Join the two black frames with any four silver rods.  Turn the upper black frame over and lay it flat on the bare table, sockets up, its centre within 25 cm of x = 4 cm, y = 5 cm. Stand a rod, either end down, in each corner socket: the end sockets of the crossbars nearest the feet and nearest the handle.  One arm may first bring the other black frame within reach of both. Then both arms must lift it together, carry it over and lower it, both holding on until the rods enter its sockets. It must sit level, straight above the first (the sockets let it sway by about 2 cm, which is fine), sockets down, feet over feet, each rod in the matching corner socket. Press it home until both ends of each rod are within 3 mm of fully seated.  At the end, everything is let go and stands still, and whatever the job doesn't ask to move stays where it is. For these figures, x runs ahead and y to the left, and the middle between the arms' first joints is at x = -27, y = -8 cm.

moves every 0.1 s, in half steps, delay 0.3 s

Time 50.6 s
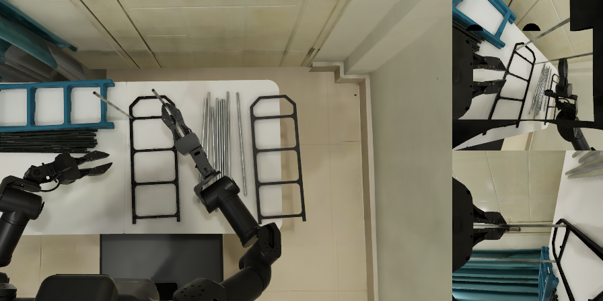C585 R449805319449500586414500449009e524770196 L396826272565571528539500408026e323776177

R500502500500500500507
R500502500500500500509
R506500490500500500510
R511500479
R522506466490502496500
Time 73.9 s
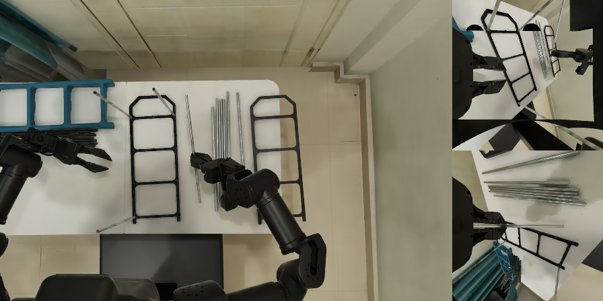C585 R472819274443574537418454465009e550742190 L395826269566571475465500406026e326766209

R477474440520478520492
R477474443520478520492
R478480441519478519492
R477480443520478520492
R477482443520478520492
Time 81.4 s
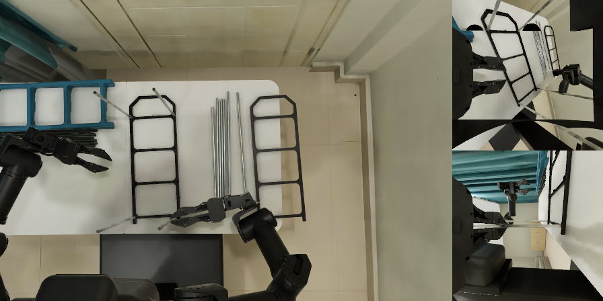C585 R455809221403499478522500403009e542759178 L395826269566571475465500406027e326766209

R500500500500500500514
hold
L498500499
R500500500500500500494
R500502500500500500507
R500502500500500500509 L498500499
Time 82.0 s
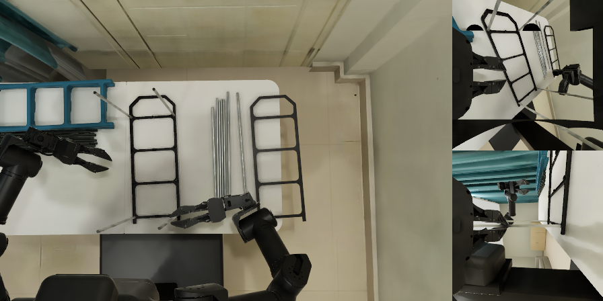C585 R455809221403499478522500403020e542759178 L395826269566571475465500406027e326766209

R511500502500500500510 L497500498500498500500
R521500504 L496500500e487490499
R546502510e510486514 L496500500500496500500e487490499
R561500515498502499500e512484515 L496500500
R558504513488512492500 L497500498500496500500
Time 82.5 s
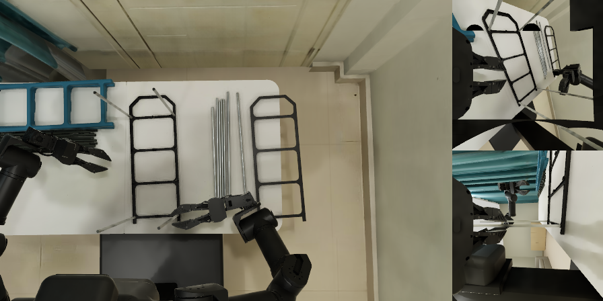C585 R457809221403498478522500402027e542758178 L395826268567571476466500406027e325766209

R545504512479522492500 L496500500
R540504504475526491500 L494500498498496499500
R537502502475526491500 L494500498
R535502501474526493500 L491502499500494500500
R532500502474526493500 L492500502500494500500
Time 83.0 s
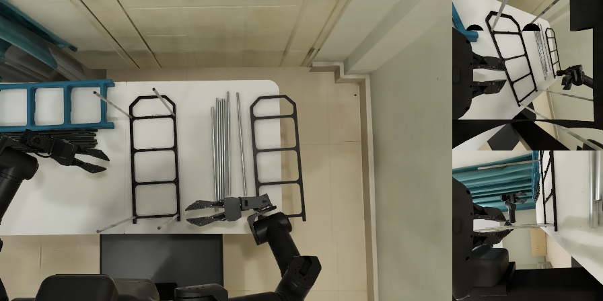C585 R470809226400501492508488401027e548751178 L393826268567571478468500405027e322765207

R533502500472526492500 L491500499500494500500
R534502498472526492500 L493500500
R534504495472526492500 L491500499500494500500
R532504494472524492500 L491500499500494500500
R531502496472524492500 L489500498500494500500
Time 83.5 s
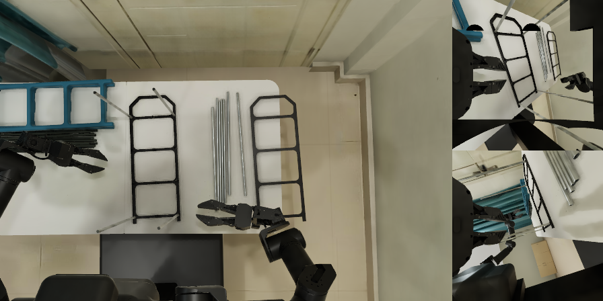C585 R479809229402509517481466408027e555736176 L391826268568571480472500404027e320764205

R532502499474526493500 L491500499500494500500
R533502497474526493500 L490500501500492500500
R531502496472526492500 L490500501498492499500
R530502498472526492500 L489500498498494499500
R530502498474526493500 L489500498500494500500
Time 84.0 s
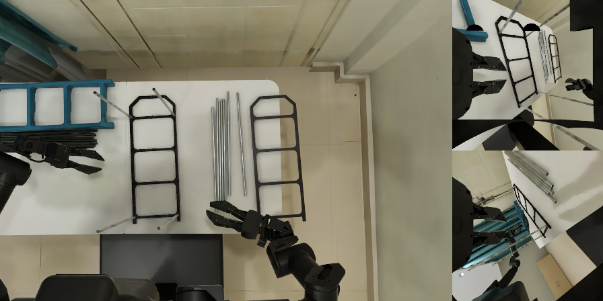C585 R489810231410522538456449426027e558720180 L388826268569571485478500403027e318763203

R532502499474526493500 L490500501500494500500
R531504501471526493500 L490500501500494500500
R529504502473526494500 L490500501500494500500
R528504501473526494500 L489500498500494500500
R528506504473526494500 L489500498500494500500
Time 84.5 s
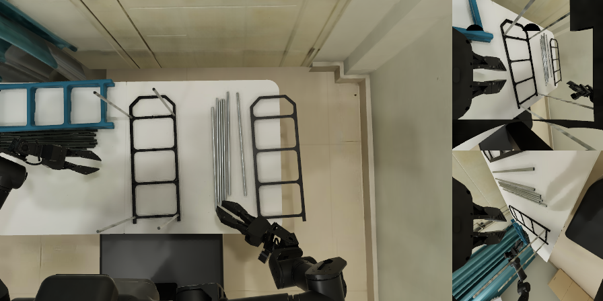C585 R498811233424539552436439453027e558706187 L386826268570571488483500402027e315762200

R527506506474526496500 L489502498500494500500
R528506508474526496500 L490502501500492500500
R528506508474526496500 L491500499500492500500
R527506510474526496500 L489500498500494500500
R525508509474528496500 L489500498498494499500
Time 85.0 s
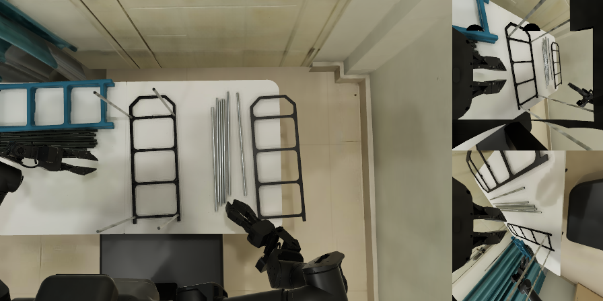C585 R507813235440556557425435486027e555695193 L383827268570571492488500401027e313761197

R524510511476528497500 L490500501498494499500
R522510514478526498500 L490500501500494500500
R524510515478526498500 L490500501500494500500
R524510518477528499500 L489500498500494500500
R521512518477528499500 L491500499500494500505
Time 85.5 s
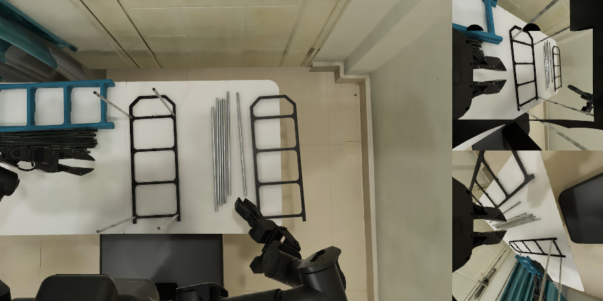C585 R516817237458572555423440521027e552686196 L381826268571571495493500400027e311760195

R522512521478526498500 L491502499500494500505
R522514521477526499500e491490511 L491502499
R525516521477528499500 L491500499500494500500
R525518521478528498500 L493500500500494500500
R525520521478528500500 L492500497
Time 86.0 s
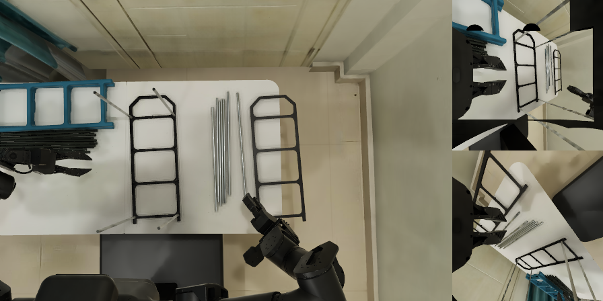C585 R523821240474585546432450554027e550682197 L378827268571571499498500400030e309759193

R523520524478528500500 L493500500500496500500
R525520523478528500500 L493500500
R522522521478528500500 L494500498500496500500
R525522521478528500500 L496500500
R522522521478528500505 L496500500500496500500
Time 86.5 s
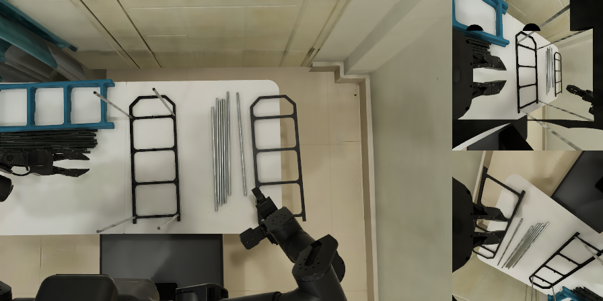C585 R531827244486594532450465579027e550684198 L376827268571571501502500400031e308758191

R524522522478528500505
R522524521478530500500 L496500500
R525524521478530500500 L497500501498498499500
R525524521478530500500
R524522522478528500500 L497502501
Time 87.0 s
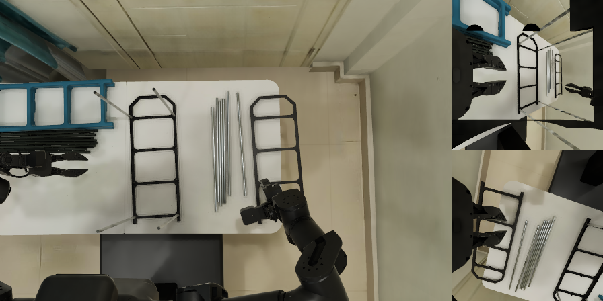C585 R539833247493599513473485595031e553692198 L375827268570571503504501400031e307757190

R511514516487516501500
R502518511497506501500
R499522502
R498522499499502502500
R498518499
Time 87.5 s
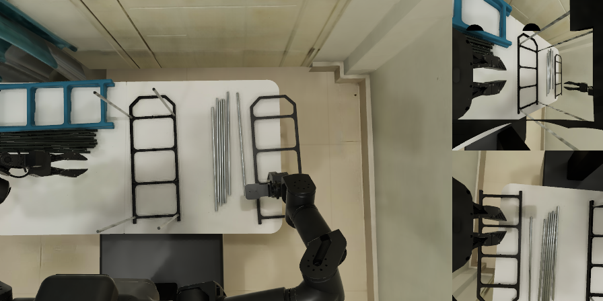C585 R544837251494600500491499600031e555703198 L375827268571571503505500400031e307757190

R498518499497502501500
R498516499
R500516500
R500514500
R497508501
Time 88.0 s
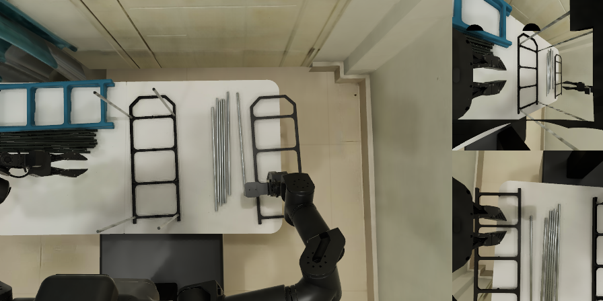C585 R543842251494600499493501600031e555707198 L375827268571571503505500400031e307757190

hold
hold
hold
hold
hold
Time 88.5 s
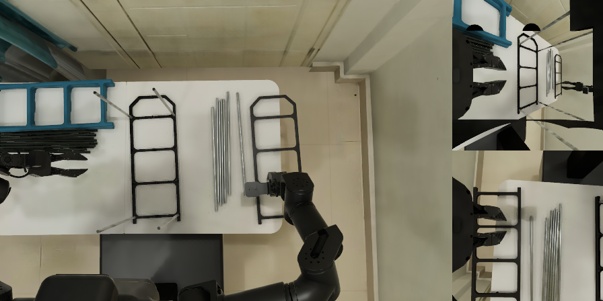C585 R544844251494600499493501600031e555709198 L375827268571571503505500400031e307757190

hold
hold
Re508518477
Re515536455
Re517546444
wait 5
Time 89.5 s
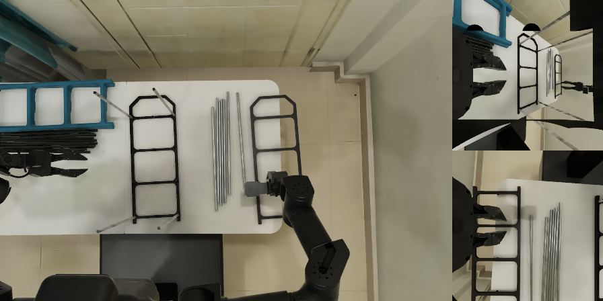C585 R543843251494600499493500600031e557715191 L375827268571571503505500400031e307757190

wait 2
R507498500501502498500e502502494
R522492495e505508477
R534490491500504496500e508518458
R536490492500506496500e507534445
R523496493e501548443
R503504499e496564447
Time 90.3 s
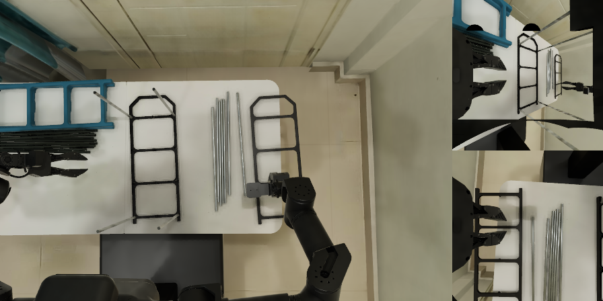C585 R547843250496600498494501600031e557718187 L375827268571571503505500400031e307757190

R478512512e487574461
R463512521502500504500e483572478
R456510524503496507500e482560491
R469506523504496505500e487538499
R487502513e494518501
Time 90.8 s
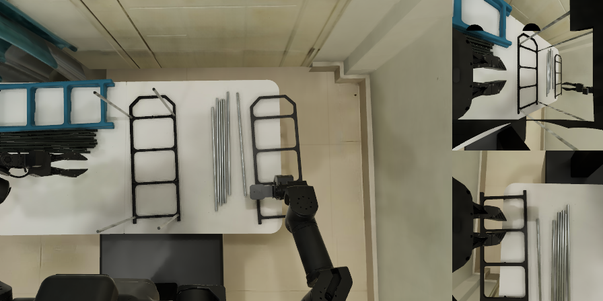C585 R548844248497600497495502600031e557730176 L375827268571571503505500400031e307757190

R497500505
hold
hold
hold
R501520498
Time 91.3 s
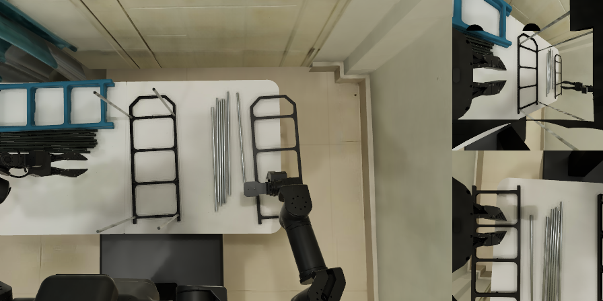C585 R543845251495600499493500600031e554737175 L375827268571571503505500400031e307757190

R499540497
R497546498
R496540502
R497526505
R496518502
R498508503500502500491
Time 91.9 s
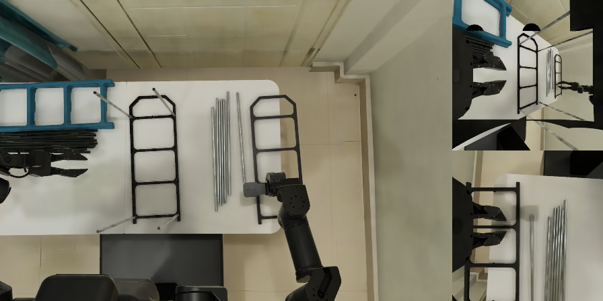C585 R544853251495600499493501600031e553742175 L375827268571571503505500400031e307757190

R499504502500502500491
R501500503500500500471
R502500501500500500475
R500500500500500500484
R500500500500500500490
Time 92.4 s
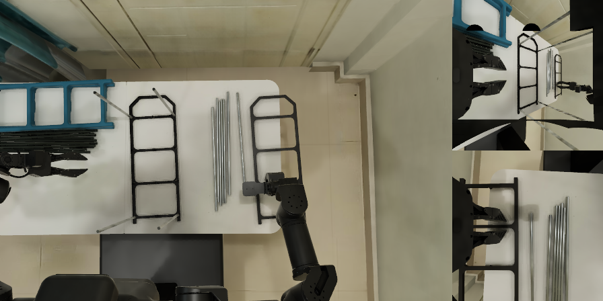C585 R543855251495600499494501600017e551745176 L375827268571571503505500400031e307757190

R500488500500500500490
R500476500500500500490
R488458500
R477450499
R451466495
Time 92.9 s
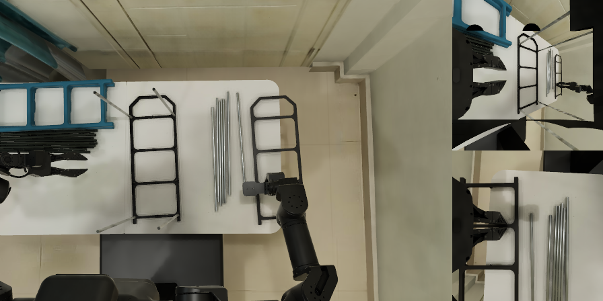C585 R543853251495600498494501600011e552743176 L375827268571571503505500400031e307757190

R433484493
R425494490
R423498491
R421498494
R418498495
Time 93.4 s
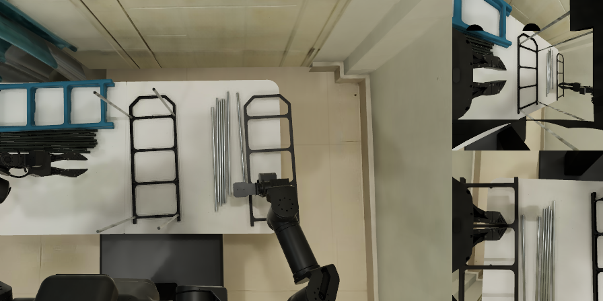C585 R532846249496600498494501600011e553741174 L375827268571571503505500400031e307757190

R444496498502500501490
R444496498
R436498497
R416498494502498501490
R444498498
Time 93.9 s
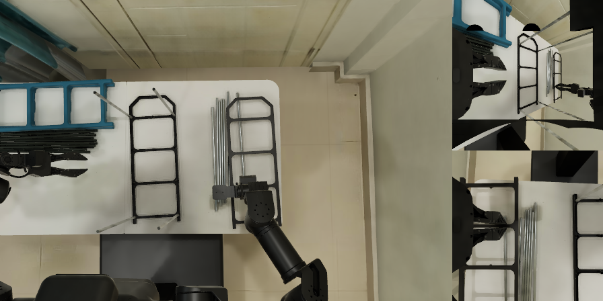C585 R517846248497600499495501600011e550747174 L375827268571571503505500400031e307757190

R443498497 L504500500
R437498495 L512502500
R417498492 L516502501
R444498498 L512502500
R444496498500500500490 L522502502
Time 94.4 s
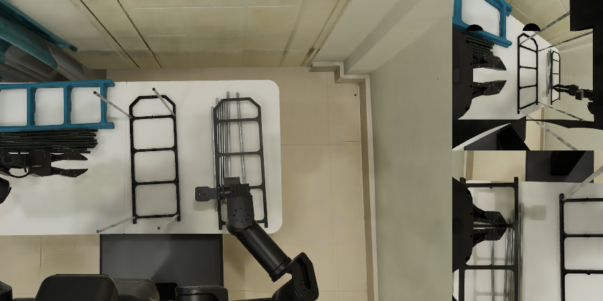C585 R502846246497600499495501600011e545755175 L376827268571571503505499400031e307758190

R436496497 L537504505
R414498493 L548504502503500499500
R444498498 L532504502
R446502496502498501490 L542506501
R438506496 L559510504
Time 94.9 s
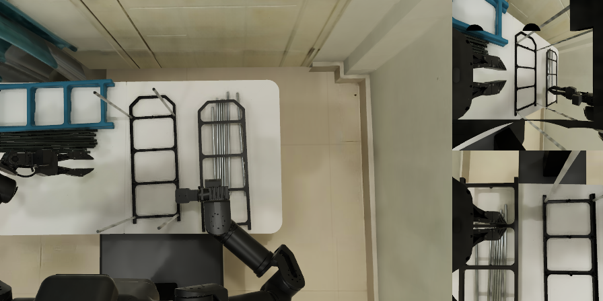C585 R486846245498600499495501600011e537764178 L382828269571570504506500400031e310760191

R434510491 L560504503
R463524498 L559506504
R487540501 L567508507501500498500
R497536498e494504506 L560504503
R499524494e498500506 L556506505
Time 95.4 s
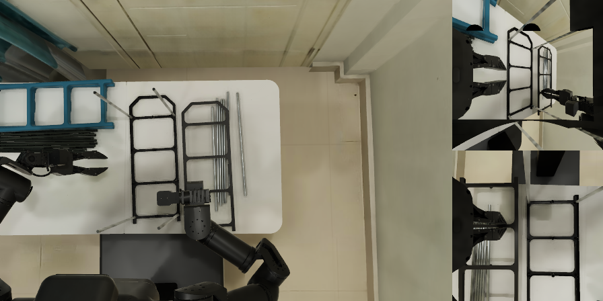C585 R474848244497600500495500600011e530770181 L394830270571571504506500400031e315765194

R502514501 L564508508
R502510504 L560506503e537526512
R500506500501502498514 L557506503e538526510
L565508506
L556506505
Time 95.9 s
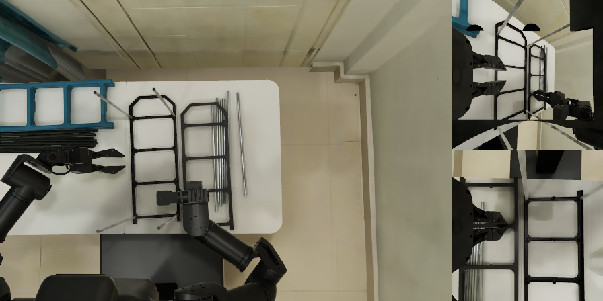C585 R473854244498600499495500600011e528771181 L410831271571570504505500400031e322770198

R500500500500500500514 L554508504499500497500
R500500500500500500511 L561512508
R500500500500500500508 L554510504
R504500500500500504500 L556506505
R507498500499500509500 L561510508
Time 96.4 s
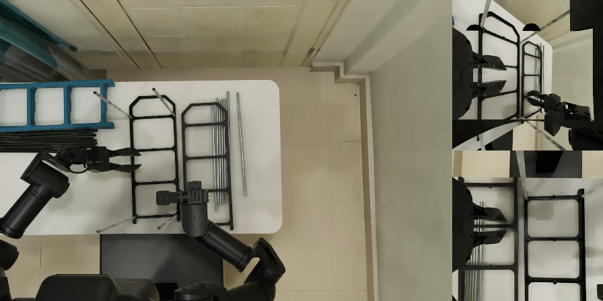C585 R473855243498600500495500600030e528772181 L425833272572569504506500400031e332775201

R511498502500500507500 L557506503
R518496502500500514500 L553510506
R523494501498500525500 L561512508
R530492505500502519500 L557508503
R535492505500502522500 L554512504
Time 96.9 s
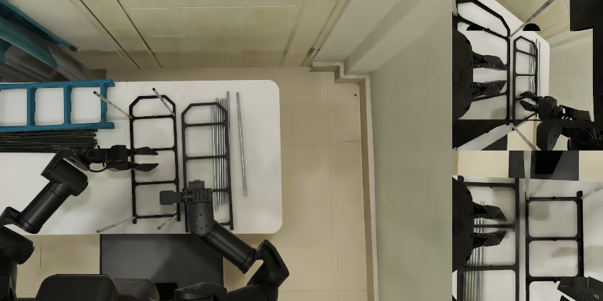C585 R474855243490599499494501600032e532769179 L439835274572569504506500400031e342778205

R535494501499500531500 L560518507501500498500
R540496504500502519500 L546512503
R539496501497504519500 L537518505
R531492501498502529500 L543524506
R539498506501502517500 L536516499
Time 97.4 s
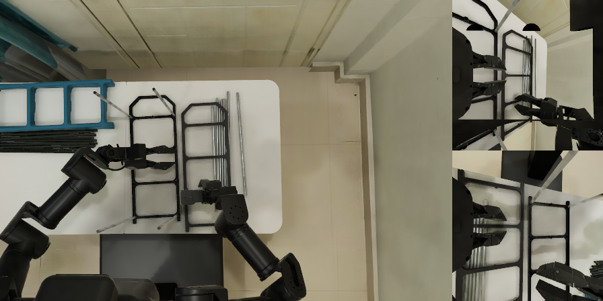C585 R481853244469595498494500600032e540761172 L454838274574568504505499400031e353779209

R534500503499502516500 L525520502
R525494502499500523500 L525524506
R537498505499502521500 L528524501
R522500502498502511500 L513516501e505490518
R517498504499502509500 L511512502e500488519
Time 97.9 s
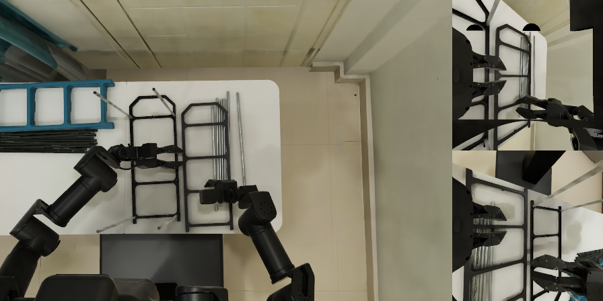C585 R486851244448586497494500600032e543757170 L462843275574568504506500400031e360779212

R511492505500502514500 L507514504
R518496505499502513500 L512514500
R516498505500502512500 L512510500
R513496506501502510500 L511510502
R510498504500500507500 L506508502
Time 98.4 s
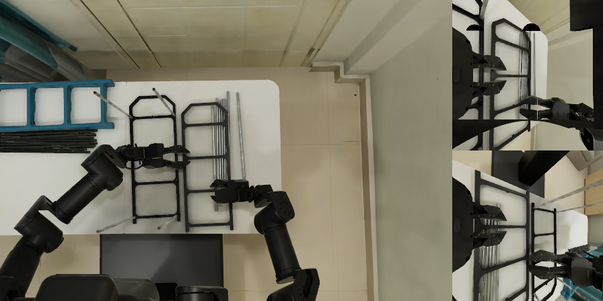C585 R490850244439579496494501600032e543757171 L466846276573568504506500400031e364777214

R511496505500500507500 L507508500e500490514
R510496504500502512500 L509508501e501488517
R508498503500502507500 L501508503
R503500502 L499504502
hold
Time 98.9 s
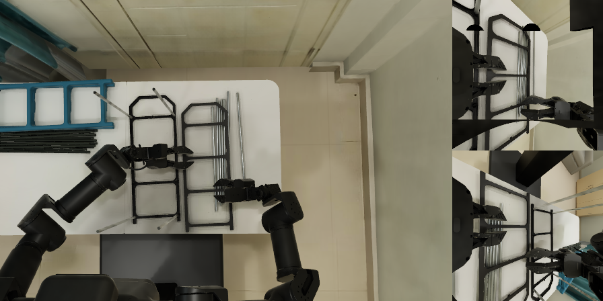C585 R492849244432574496495500600032e542759172 L468848276574568504506500400031e366777216

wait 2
L512508500
L517514499498502499500
L515514498
R497502501498500499500 L508514503
R494506501499500497500 L509512501
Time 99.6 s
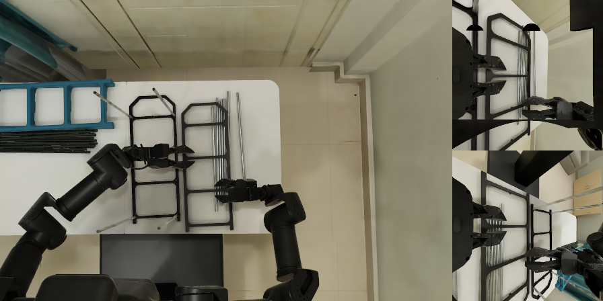C585 R493850244432573496495500600032e542759172 L471850276574567503505500400031e368775217

R493506500498498496500 L509512501e510490514
R492504497 L504508500e503488514
R491506499 L502508501
R489512498 L502508501
R492510497 L503506499
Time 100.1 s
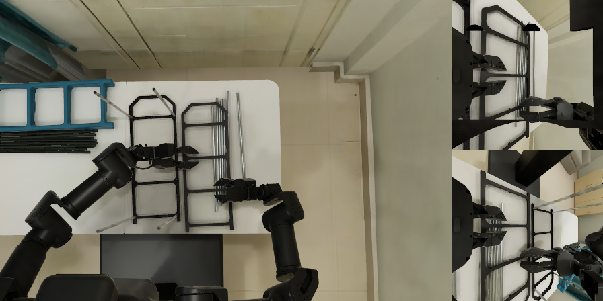C585 R492850245433574496495501600032e541760173 L473852276574567503505499400031e372774219

R497506498500500500468 L502502501500500500469
R500504500500500500468 L500502500500500500469
R500504500500500500477 L500500500500500500477
R501502498500500500490 L500500500500500500490e496494507
R501502498498500499490 L500500500500500500490e496494507
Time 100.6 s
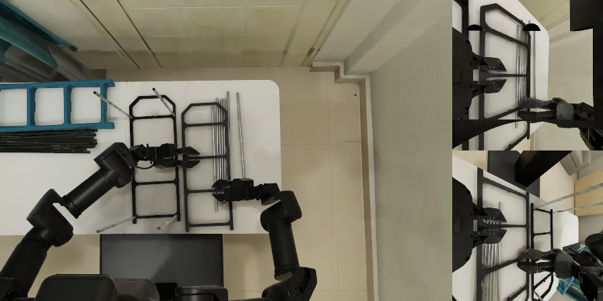C585 R491851245433574495494501600011e541760173 L474853276574568503505499400011e373773220

R499502497498500499490 L498500499502502501490
hold
hold
hold
hold
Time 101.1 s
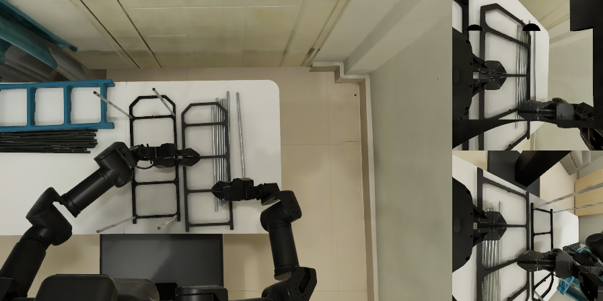C585 R491851245433574495495501600011e541760173 L474853276574568503505499400011e372772221

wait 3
R503492499 L503488499
R506482499501500503490 L504478500501500503490
R511456502501500506490 L511450502500500504490
R514434504503500507490 L513426506501500506490
R511410509504500505490 L511402512
R508398510 L507392512502498501490
R504386512 L503382514
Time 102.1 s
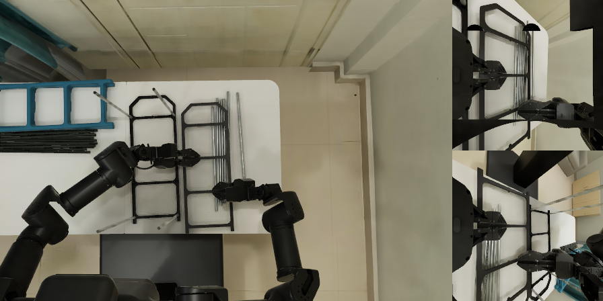C585 R492844244431572495494501600011e544755171 L475845276571570502504499400011e368771222

R503382514 L502378515e476464534
R503382514 L502378515e484460537
R503384514 L504378517
R503384514 L502378515
R502382515 L502376515
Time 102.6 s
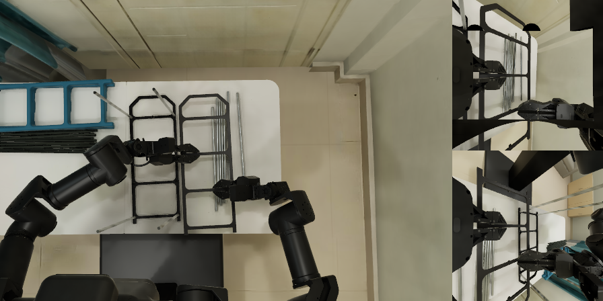C585 R493817247430571496495501600011e552742168 L475818278570571503505499400011e363765229

R502382515e507478493 L501376517
R502382515e507480497 L503376518
R504382517 L503376518
R504380517 L503376518
R504380517 L503374518
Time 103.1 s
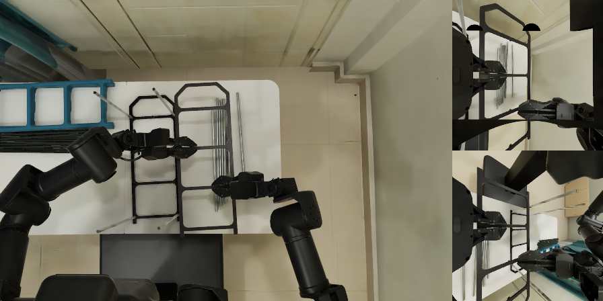C585 R493788249430571495494501600011e555734166 L476789281570571503505499400011e363754237

R501380517 L501374517
R499382516 L498376518
R499382516 L498378518e508410529
R484398514 L484394514e490416522
R471412512 L468408513
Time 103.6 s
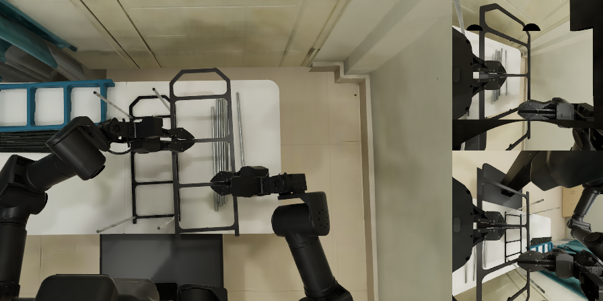C585 R493759252430571495494501600011e557728171 L476760284570571503505499400011e365739244

R451440507 L450438508
R438460503 L436456504
R452478500 L450476501
R451488499 L448488500e447482494
R436496497 L435496499e433484490
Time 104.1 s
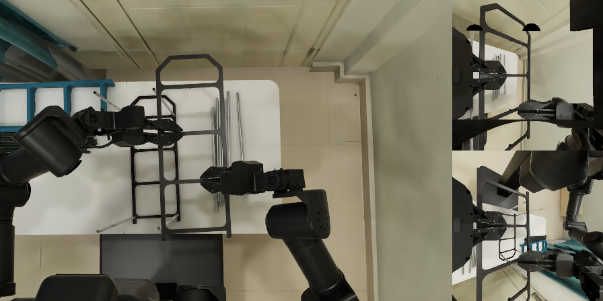C585 R483741254430571496495501600011e559719179 L467741285570571503505500400011e360725247

R430496498 L427496499
R431498496 L428498497
R429498495 L427498496
R429500495 L429500495
R431500496 L428500497
